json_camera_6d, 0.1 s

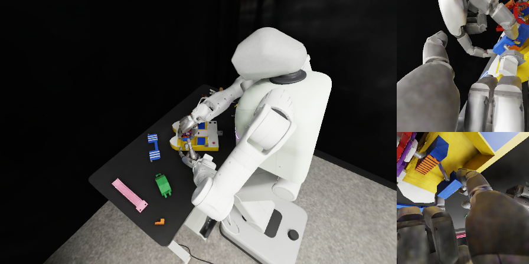R -75 41 1129, -7 67 74, 100 6 4, 36, tips -48 -74 198, -47 -122 200, -24 -79 96, -4 -83 91, 16 -88 80. L -67 73 1051, -11 -87 48, -45 47 76, 92, tips -58 44 199, -59 153 198, -25 76 100, -5 79 94, 14 83 85. Camera 935, 0 -67 -74
{"right": {"position": [-0.075, 0.041, 1.129], "rotation": [0.015, -0.742, 0.671, 0.997, 0.059, 0.044], "gripper": 0.036, "thumb": [-0.048, -0.074, 0.198], "index": [-0.047, -0.122, 0.200], "middle": [-0.024, -0.079, 0.096], "ring": [-0.004, -0.083, 0.091], "little": [0.016, -0.088, 0.080]}, "left": {"position": [-0.067, 0.073, 1.051], "rotation": [0.888, 0.130, 0.440, -0.446, 0.472, 0.761], "gripper": 0.092, "thumb": [-0.058, 0.044, 0.199], "index": [-0.059, 0.153, 0.198], "middle": [-0.025, 0.076, 0.100], "ring": [-0.005, 0.079, 0.094], "little": [0.014, 0.083, 0.085]}}

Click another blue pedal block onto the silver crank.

{"right": {"position": [-0.075, 0.041, 1.129], "rotation": [0.015, -0.742, 0.671, 0.997, 0.059, 0.044], "gripper": 0.049, "thumb": [-0.048, -0.074, 0.198], "index": [-0.047, -0.122, 0.200], "middle": [-0.024, -0.079, 0.096], "ring": [-0.004, -0.083, 0.091], "little": [0.016, -0.088, 0.080]}, "left": {"position": [-0.067, 0.074, 1.051], "rotation": [0.888, 0.130, 0.440, -0.446, 0.472, 0.760], "gripper": 0.095, "thumb": [-0.057, 0.045, 0.199], "index": [-0.058, 0.152, 0.198], "middle": [-0.025, 0.076, 0.100], "ring": [-0.005, 0.079, 0.094], "little": [0.014, 0.083, 0.085]}}
